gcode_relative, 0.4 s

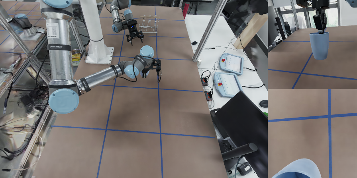R 457 -426 216, 1 32 -95, -2 -95 -33, 4. L 387 -111 249, 33 -83 -44, -94 -29 -16, 87. Camera 415 -1135 1006, -3 58 -81, 100 6 1

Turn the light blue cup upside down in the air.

T1 G91 G1 X-19.1 Y90.4 Z14.9 A6.8 B-0.3 C0.0 S0.0
T2 G91 G1 X0.0 Y0.0 Z0.0 A0.0 B0.0 C0.0 S87.6
